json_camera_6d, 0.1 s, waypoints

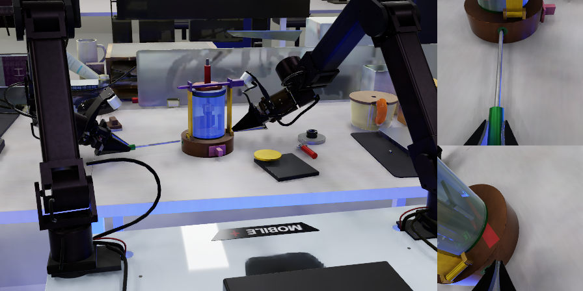R 44 -40 1266, -87 47 16, 23 10 97, 0. L -203 3 1171, 81 35 47, 36 33 -87, 11. Camera 437, 1 -94 -35
{"right": {"position": [0.044, -0.040, 1.266], "rotation": [-0.435, -0.879, 0.193, 0.230, 0.098, 0.968], "gripper": 0.000}, "left": {"position": [-0.203, 0.003, 1.171], "rotation": [0.464, -0.874, -0.144, 0.357, 0.333, -0.873], "gripper": 0.011}}

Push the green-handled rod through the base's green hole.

{"right": {"position": [0.041, -0.037, 1.264], "rotation": [-0.433, -0.879, 0.200, 0.231, 0.107, 0.967], "gripper": 0.000}, "left": {"position": [-0.203, 0.005, 1.171], "rotation": [0.470, -0.872, -0.134, 0.355, 0.326, -0.876], "gripper": 0.000}}
